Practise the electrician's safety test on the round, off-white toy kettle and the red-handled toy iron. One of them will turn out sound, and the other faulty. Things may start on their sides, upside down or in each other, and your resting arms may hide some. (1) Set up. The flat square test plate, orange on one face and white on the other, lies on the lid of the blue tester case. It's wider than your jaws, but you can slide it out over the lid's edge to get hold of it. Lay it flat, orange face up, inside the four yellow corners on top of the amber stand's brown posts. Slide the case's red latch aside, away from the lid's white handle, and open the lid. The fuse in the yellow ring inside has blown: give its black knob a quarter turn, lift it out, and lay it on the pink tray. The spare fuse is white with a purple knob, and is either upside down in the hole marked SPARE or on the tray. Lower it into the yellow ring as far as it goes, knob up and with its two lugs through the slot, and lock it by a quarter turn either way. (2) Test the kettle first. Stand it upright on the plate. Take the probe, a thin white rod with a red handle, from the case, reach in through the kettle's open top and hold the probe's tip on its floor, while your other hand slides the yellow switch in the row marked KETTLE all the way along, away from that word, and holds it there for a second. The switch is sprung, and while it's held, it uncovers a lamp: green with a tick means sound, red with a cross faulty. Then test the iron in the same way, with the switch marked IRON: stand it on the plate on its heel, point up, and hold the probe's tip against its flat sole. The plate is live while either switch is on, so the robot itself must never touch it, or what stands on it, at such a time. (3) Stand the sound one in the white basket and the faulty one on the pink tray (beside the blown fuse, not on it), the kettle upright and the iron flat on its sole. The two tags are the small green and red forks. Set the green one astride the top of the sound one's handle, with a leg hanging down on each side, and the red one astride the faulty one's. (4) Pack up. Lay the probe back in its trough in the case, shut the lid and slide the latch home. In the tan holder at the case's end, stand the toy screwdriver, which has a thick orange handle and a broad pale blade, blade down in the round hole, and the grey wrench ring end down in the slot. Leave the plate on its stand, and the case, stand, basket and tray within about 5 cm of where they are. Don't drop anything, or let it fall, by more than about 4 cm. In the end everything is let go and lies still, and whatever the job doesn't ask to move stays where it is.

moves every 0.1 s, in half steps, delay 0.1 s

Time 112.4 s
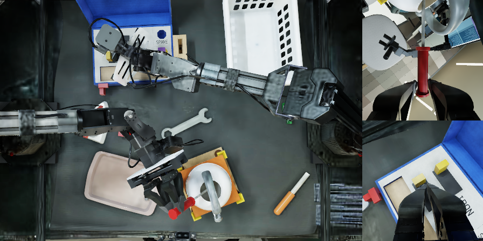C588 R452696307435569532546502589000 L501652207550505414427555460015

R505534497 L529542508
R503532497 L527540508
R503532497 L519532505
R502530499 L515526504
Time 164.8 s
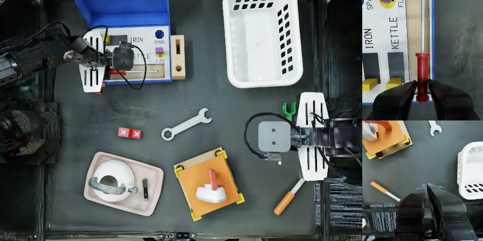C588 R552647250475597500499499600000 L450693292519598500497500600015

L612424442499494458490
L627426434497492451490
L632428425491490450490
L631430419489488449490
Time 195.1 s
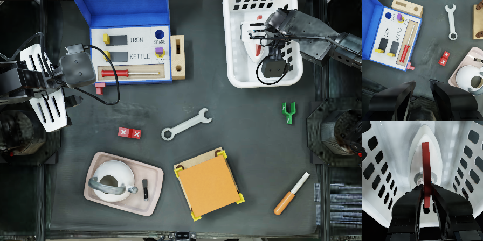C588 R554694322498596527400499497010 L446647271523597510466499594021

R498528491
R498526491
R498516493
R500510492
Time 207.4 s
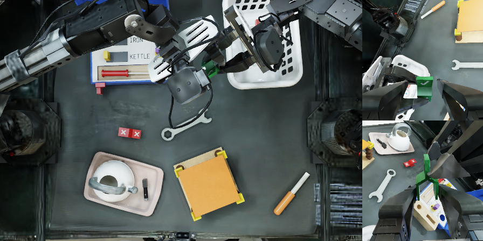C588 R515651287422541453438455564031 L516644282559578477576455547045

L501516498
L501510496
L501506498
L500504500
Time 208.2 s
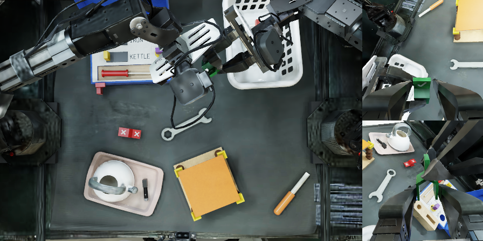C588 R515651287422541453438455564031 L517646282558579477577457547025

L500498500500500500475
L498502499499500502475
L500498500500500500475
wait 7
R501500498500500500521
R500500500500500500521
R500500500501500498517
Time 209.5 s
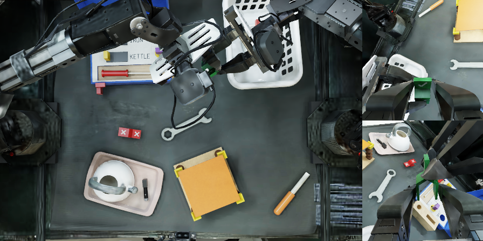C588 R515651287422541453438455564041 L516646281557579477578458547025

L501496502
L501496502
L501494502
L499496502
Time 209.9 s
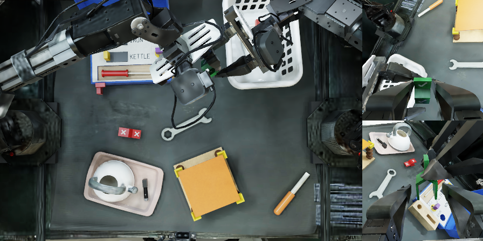C588 R515651287422541453438455564050 L517646281557579477578458547025

R527486516
R555470532
R576464547500504500500
R580468548499506498500
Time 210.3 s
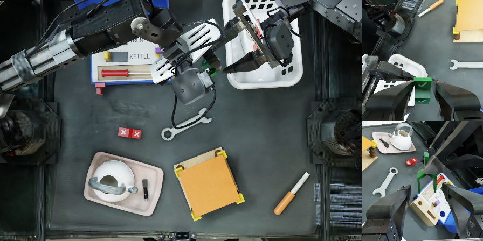C588 R520648290422542453438455564050 L517646282557579477577458547025

R592494543496514484500 L526504524492484498490
R603516542493522475500 L556506545487468496490
R617546535487534465500 L591516574476450491490
R627566530483542458500 L609522600470438487490
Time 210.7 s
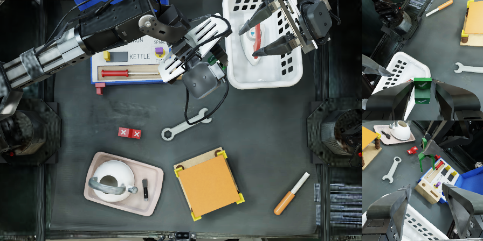C588 R540648299422550463442465574050 L525647287562576480568460562025

R629578516480546455500 L613532613465432486490
R628584509478548452500 L610536619461432483490
R621582499479548457500 L602546618460432478490
R611578490480544461500 L595554619457432475490
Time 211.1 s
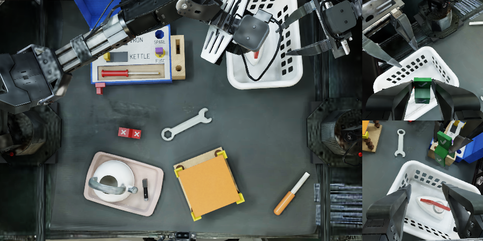C588 R563660302429567479462489592050 L544655305574567492532476592025

R587564487483534470500 L578564605461442476490
R566552486486526477500 L561570594465452478490
R536534490489514487500 L537564560479470486490
R515520492493506494500 L521550535490484491490
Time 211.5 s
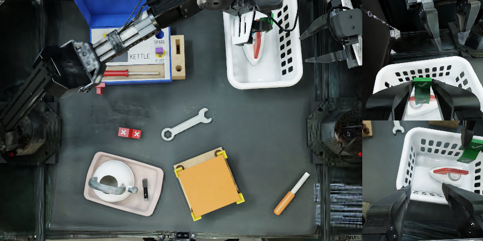C588 R574667301436576486477499597050 L555668319581558502502495600025

R504514493 L511546513497494495490
R502512494 L502556507
R502512494 L499538502
R503512497 L499506502
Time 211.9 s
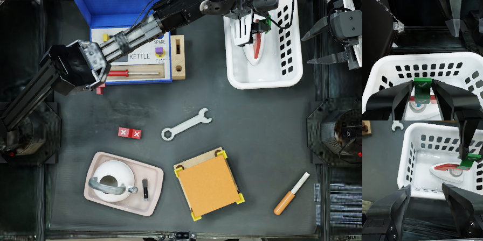C588 R576668301437577487479500598050 L557679322582557503497498600025

R501508496 L499484504
R502506499 L501480502
L501476502
L501476504
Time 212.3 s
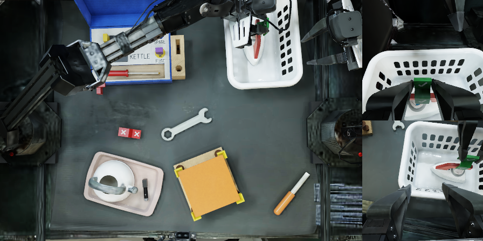C588 R576669300437577486479501598050 L557682322582557503497499600025

L499478504
L499478504
L501480502
L501490498
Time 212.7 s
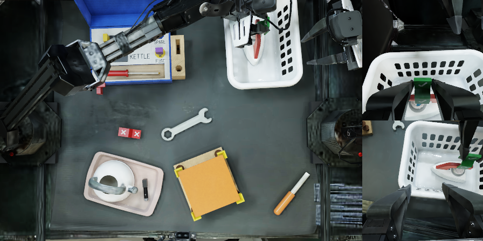C588 R576669300437577486479501598050 L557680322582557503497498600025

L499492504
L499492504
L499498504
hold
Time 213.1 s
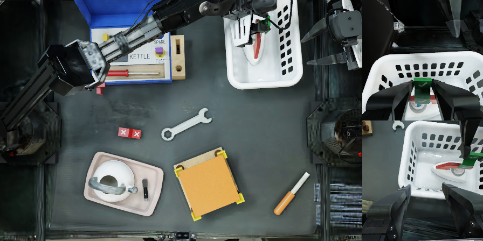C588 R576669300437577486479501598050 L557679322583556504497498600025

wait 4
L499508502497494503490
L498512506495486505490
L498530506495488505490
L500544500499494502490
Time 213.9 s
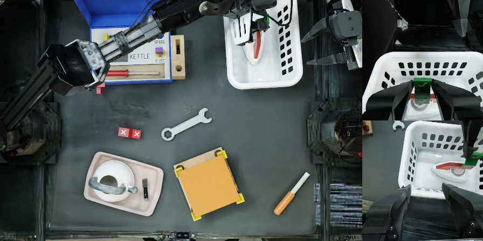C588 R576669300437577486479501598050 L556680325582557508491499600025

L500556494
L501554490
L503544488
L503540488
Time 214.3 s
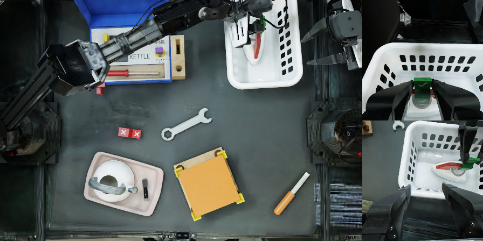C588 R576669300437577486479501598050 L556687325582557509490499599025

L501534490
L501528490
L502526486
L501526488496502505490
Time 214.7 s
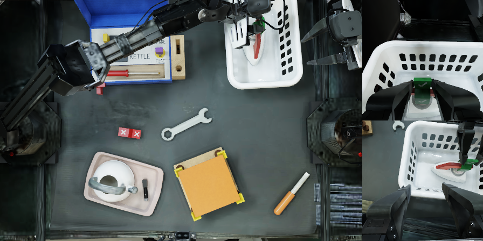C588 R576669300437577486479501598050 L556688325582557509489499599025

L501526488
L501524488
L502522492
L502516492
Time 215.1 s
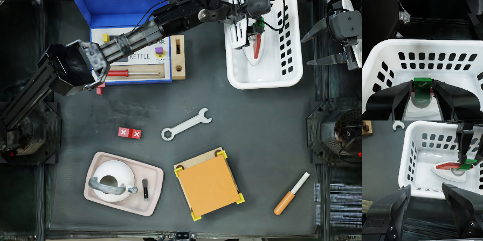C588 R576669300437577486479501598050 L556690325581558508490499599025

L502514492
L502506494
L501506496
L501506496
L501504496
L501504496
L501504496
L501504496
L501506496
hold
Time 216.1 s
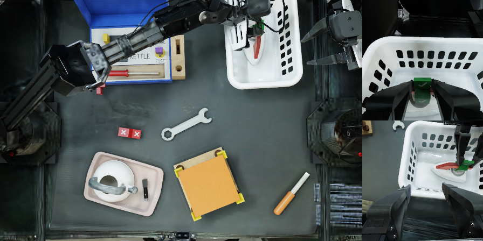C588 R576669300437577486479501598050 L556691324581558508490500600025

L499504498
hold
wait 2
L498498501500500500530
L498498499500500500530
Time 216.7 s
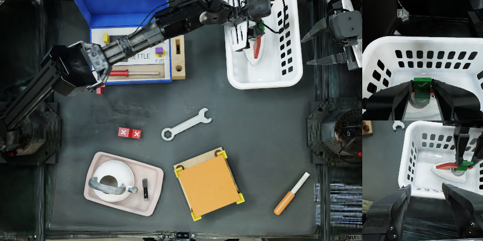C588 R576669300437577486479501598050 L556691324581558508490500600030

L499498502500500500524
L501488504501500498506
L500492506
L502490509
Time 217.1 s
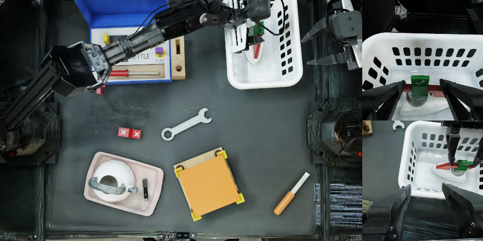C588 R576669300437577486479501598050 L556693323580559507491501600054

L500492508
L491470508
L482456503
L474434503
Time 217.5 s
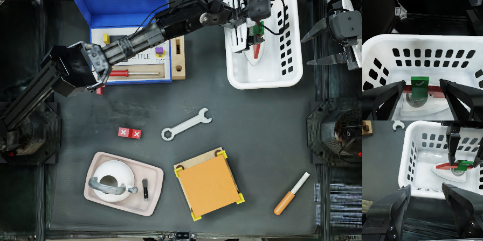C588 R576669300437577486479501598050 L556692323580559507491501600054

L470420504
L464418496502500501500
L463418485499502504500
L457428454495508511500
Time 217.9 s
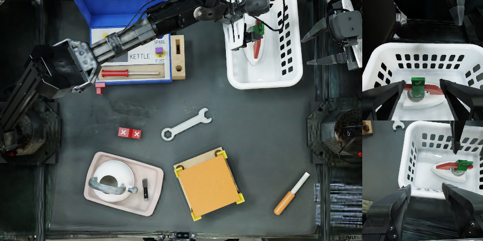C588 R576669300437577486479501598050 L551679320580560506492501600054

L454438427493514519500
L447458395492520529500
L443474363490524537500
L436494351490524543500
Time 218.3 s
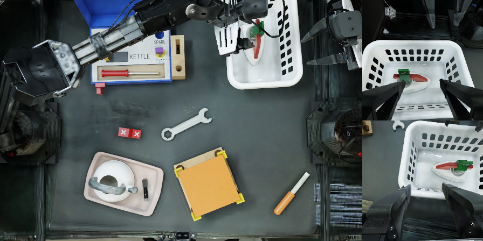C588 R576669300437577486479501598050 L542672306570572495501507600054

L428504353491524547500
L417516368493520552500
L406522378495518555500
L397528386499516556500
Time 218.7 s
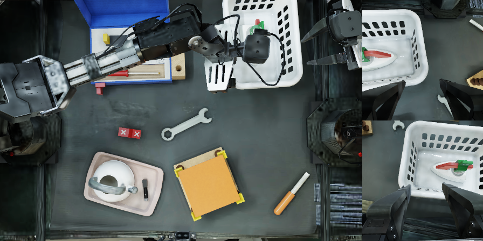C588 R576669300437577486479501598050 L529675282544588482510515598054

L391532392502516559500
L383534400506514560500
L377536407511512563500
L371538420515510565500
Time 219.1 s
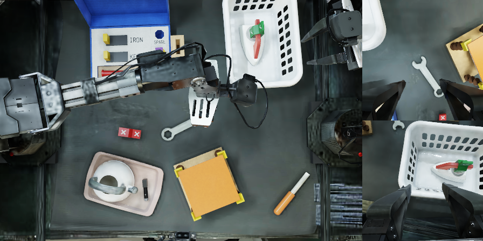C588 R576669300437577486479501598050 L510681263508598482512517598054

L365540426519510566500
L361546440523510565500
L360552450528510564500
L371566465528510554500
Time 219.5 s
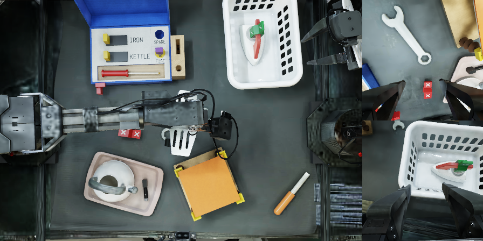C588 R576669300437577486479501598050 L490688252475596493512511599054

L381574479525510544500
L409570493517506530500
L432564504511502520500
L460538507506500510500
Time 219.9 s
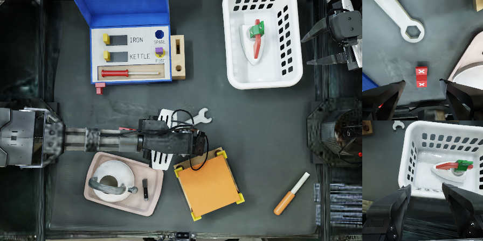C588 R576669300437577486479501598050 L473700248453588505515502599054

L476520506504500507500
L484510504503500505500
L486506504503500505500
L489504503503500505500
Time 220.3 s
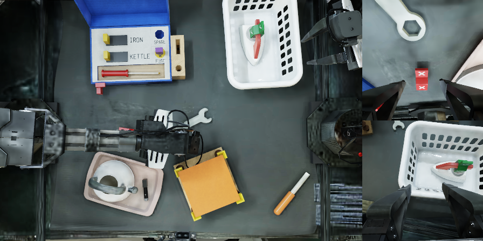C588 R576669300437577486479501598050 L471703248452588506515502599054

L489504503503500505500
L489502501
L493504502
hold
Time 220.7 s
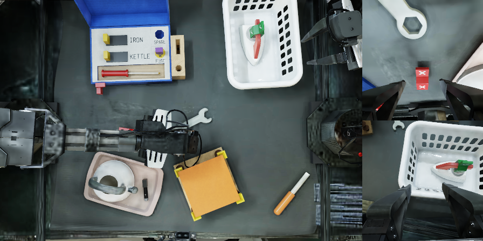C588 R576669300437577486479501598050 L469703249451587507515501599054

hold
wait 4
L487520501500500500492
L476542504500500500492
L474546503500500500495
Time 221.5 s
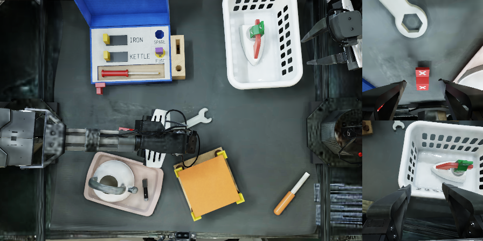C588 R576669300437577486479501598050 L468705249450586507515501599049

L478542504
L486526504
L493514502
L498508501
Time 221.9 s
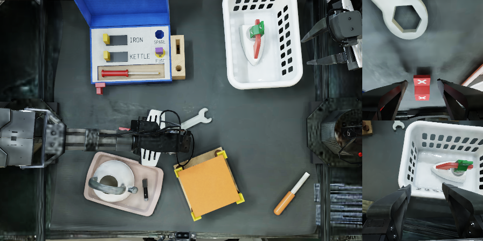C588 R576669300437577486479501598050 L464711249451587507515500599046

L498506501
L498506501
L499504502
L499504502
L498504501
hold
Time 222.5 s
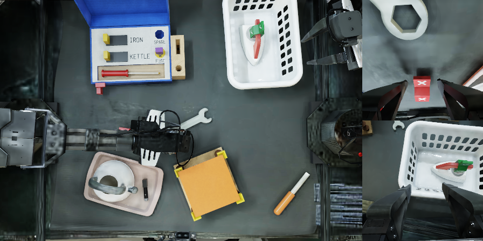C588 R576669300437577486479501598050 L464711249450587507515501599046

L499502502500500500460
L499502502500500500460
L500500500500500500468
L500500500500500500475
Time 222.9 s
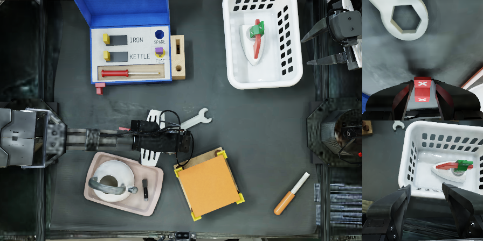C588 R576669300437577486479501598050 L464711249450587507515500599025

L500500500500500500475
L500500500500500500475
L500472500
L500444500
L496418491488506499490
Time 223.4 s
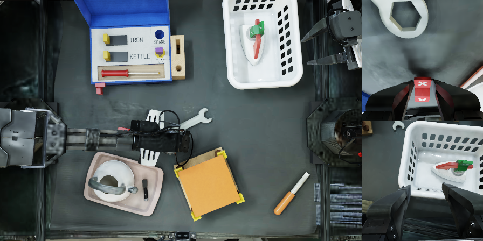C588 R576669300437577486479501598050 L463710249449586507515501599025

L497402480474514495490
L488398461449528490490
L478398446429538486490
L474404438420544481490
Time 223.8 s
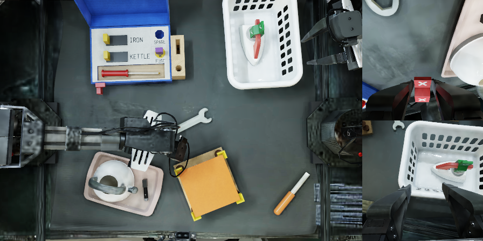C588 R576669300437577486479501598050 L460694244451587493532526591025

L469412433417546478490
L471418434417546470490
L473418434418544466490
L477420435420544459490
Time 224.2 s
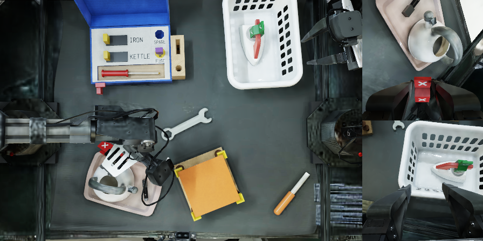C588 R576669300437577486479501598050 L456682234456584468558554561025

L479420436421542455490
L482420439424540447490
L482418441425538443490
L485420444428536438490
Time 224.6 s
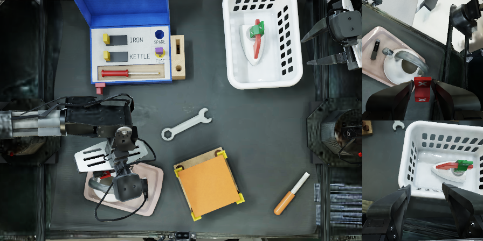C588 R576669300437577486479501598050 L451667222467572438588547508025

L486422446431534437490
L490440454442526442490
L492456462450520448490
L497492474467510464490
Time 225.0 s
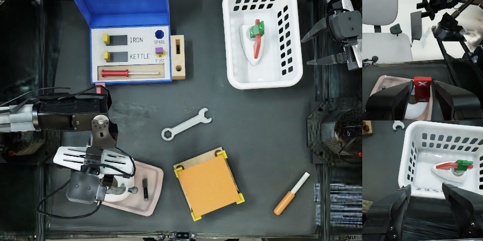C588 R576669300437577486479501598050 L449658215475558423597515480025

L502522484477504477490
L505546491486500490490
L505558495492498498490
L507540498
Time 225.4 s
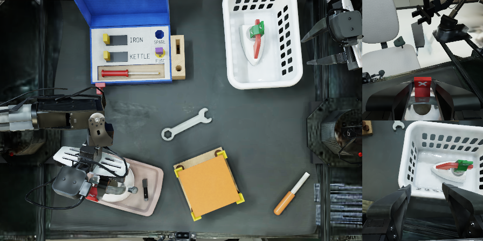C588 R576669300437577486479501598050 L449664212480552417597499475025

L505516497
L504504499
L504500499
L504498499
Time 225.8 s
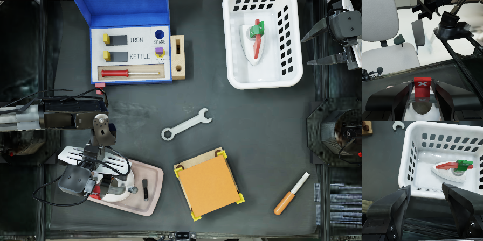C588 R576669300437577486479501598050 L449667212480552417597499476025

L504498499
hold
hold
hold
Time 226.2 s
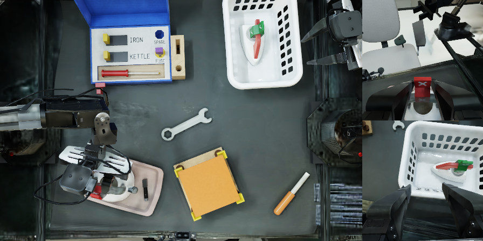C588 R576669300437577486479501598050 L449667212480551416597499476025

hold
hold
L500504500496500499490
L499508502494500500490
L498526501493500502490
